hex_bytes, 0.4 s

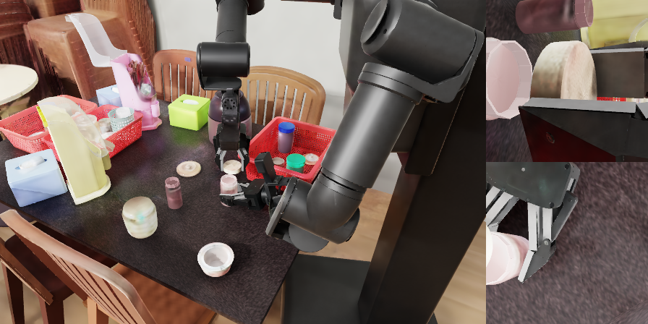R -31 569 796, 0 100 0, -100 0 1, 51. L -44 666 793, -86 29 41, 43 0 90, 50. Camera 700, 0 57 82, 100 0 0

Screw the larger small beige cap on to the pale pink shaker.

83E86282E7FC7FF780A31800800800800800800A5B
